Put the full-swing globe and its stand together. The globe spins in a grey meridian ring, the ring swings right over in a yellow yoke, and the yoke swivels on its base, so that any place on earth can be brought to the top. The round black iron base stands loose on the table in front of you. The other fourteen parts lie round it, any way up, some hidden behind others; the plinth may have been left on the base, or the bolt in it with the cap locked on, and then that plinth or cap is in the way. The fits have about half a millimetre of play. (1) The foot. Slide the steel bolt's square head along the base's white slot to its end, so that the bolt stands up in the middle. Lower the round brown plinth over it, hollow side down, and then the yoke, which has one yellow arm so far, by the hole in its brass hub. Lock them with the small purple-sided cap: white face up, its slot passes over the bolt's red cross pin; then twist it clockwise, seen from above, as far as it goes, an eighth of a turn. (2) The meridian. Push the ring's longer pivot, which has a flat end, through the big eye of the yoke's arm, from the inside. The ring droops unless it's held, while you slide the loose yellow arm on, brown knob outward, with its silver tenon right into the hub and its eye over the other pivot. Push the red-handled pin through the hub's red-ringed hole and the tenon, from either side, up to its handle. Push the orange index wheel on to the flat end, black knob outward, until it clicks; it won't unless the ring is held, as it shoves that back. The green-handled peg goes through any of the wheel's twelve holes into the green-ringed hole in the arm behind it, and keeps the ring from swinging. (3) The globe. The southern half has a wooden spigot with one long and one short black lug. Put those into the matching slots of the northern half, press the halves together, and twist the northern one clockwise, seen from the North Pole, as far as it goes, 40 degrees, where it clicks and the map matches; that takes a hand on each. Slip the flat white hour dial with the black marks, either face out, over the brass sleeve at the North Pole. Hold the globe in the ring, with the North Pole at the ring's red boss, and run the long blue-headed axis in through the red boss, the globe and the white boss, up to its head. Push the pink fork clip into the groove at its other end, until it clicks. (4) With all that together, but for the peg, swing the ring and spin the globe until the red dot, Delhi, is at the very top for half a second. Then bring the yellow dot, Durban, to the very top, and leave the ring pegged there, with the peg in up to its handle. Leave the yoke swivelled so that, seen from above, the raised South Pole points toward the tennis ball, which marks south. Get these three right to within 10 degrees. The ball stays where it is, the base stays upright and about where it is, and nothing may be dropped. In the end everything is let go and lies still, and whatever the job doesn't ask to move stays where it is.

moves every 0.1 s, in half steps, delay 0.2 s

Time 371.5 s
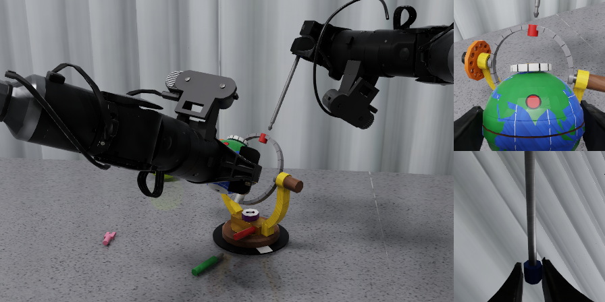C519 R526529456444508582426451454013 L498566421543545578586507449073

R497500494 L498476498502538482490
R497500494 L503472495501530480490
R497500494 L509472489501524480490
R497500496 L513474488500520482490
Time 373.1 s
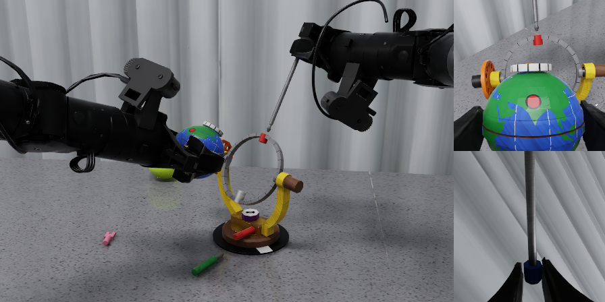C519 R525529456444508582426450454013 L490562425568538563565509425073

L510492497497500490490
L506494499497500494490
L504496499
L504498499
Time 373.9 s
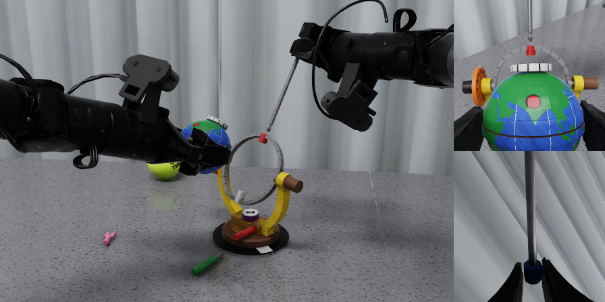C519 R525529456444508582426450454013 L492560424571535562565502424073

hold
R500502498
R497506496
R497504496
hold
R500502500
R498504498
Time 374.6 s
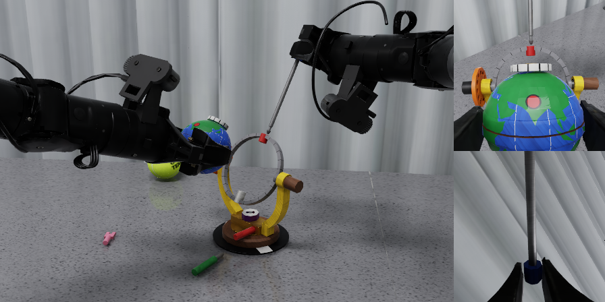C519 R525530455444508582426450454013 L492560424571535562565502424073

R498506498
R498506498
R498506498
R498506498
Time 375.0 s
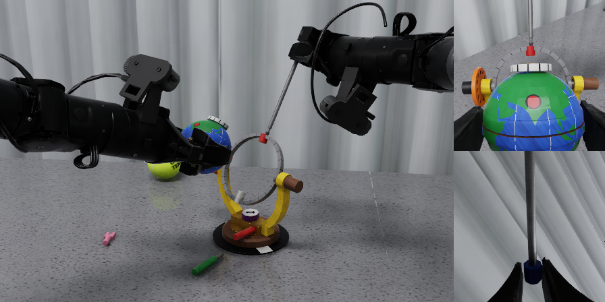C519 R525531455443508582426450454013 L492560424571535562565502424073

R498508498
R498508498
R498506500
R500504500
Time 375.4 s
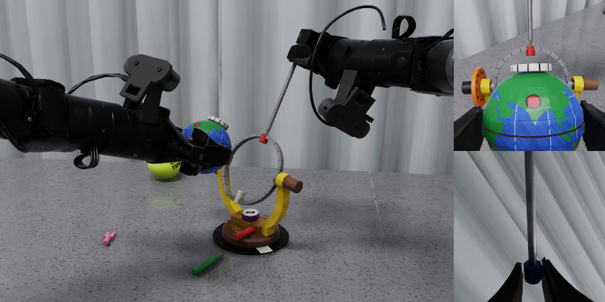C519 R524531454443508582427450454013 L492560424571535562565502424073

hold
hold
hold
hold
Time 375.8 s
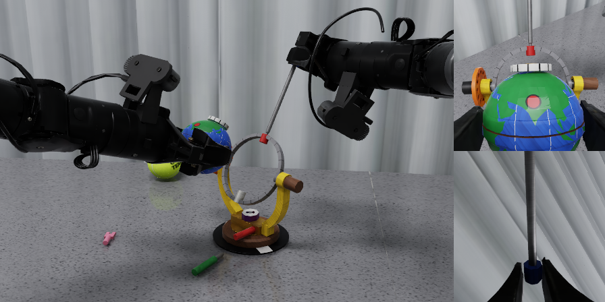C519 R524532454444508582426450454013 L492560424571535562565502424073

L505504505
L512508511
L518512516
L521512519
L525514521
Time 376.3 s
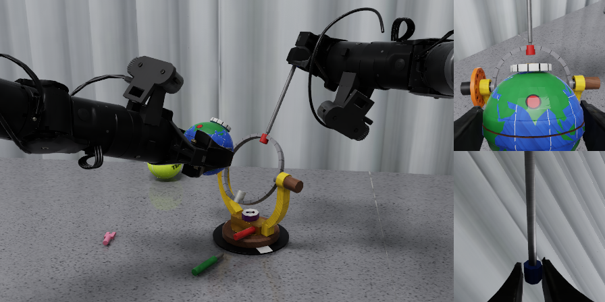C519 R524532454444508582426450454013 L493561425571535561565503424073

L527512522
L530512524
L531510522499502496490
L527504519
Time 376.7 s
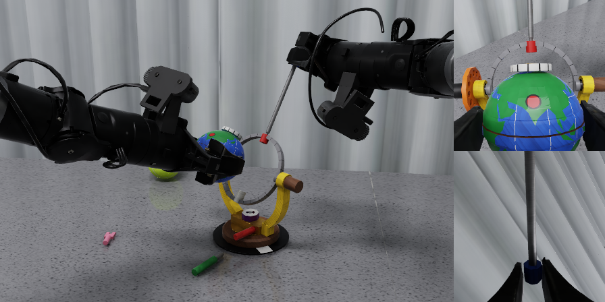C519 R524532455444508582426450454013 L497565429570537561565504424073

L524500513499502494490
L522494511501502492490
L521488507501502492490
L519486505503504492490
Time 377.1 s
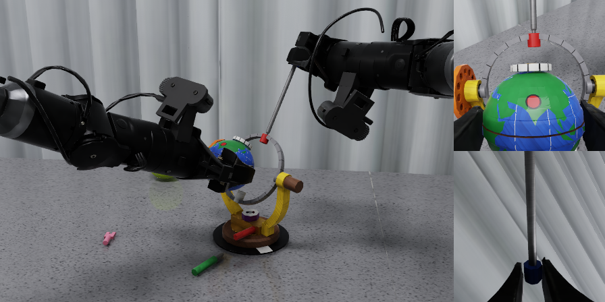C519 R524532455444508582426450454013 L500570433569539561565503424073

L519484505503504492490
L519484505503504492490
L519484505503504492490
L516484500503504492490
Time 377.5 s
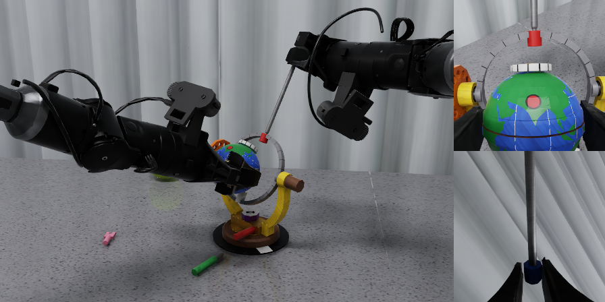C519 R524532454443508582426450454013 L502572435569540561565503424073

L512484496503504492490
L509484493503502492490
L507484493503502492490
L507484493503504494490
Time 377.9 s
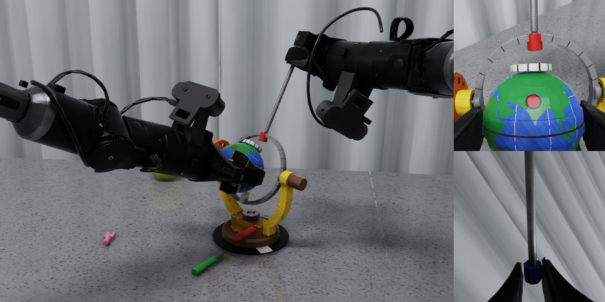C519 R523532454443508582427450454013 L504572436569540561565503424073

L507484493503504494490
L505484493501504494490
L503486495501502494490
L501490496
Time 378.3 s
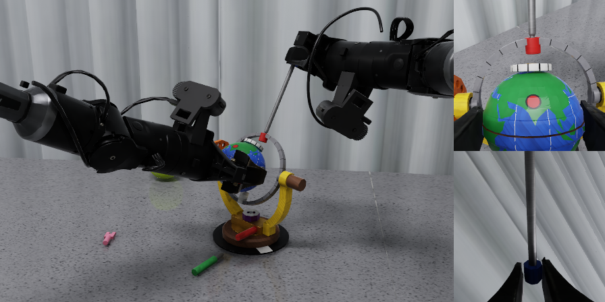C519 R523532454443508582426450454013 L504571436570538561565502424073

L500492498
L498492498
L498492500
L498494500
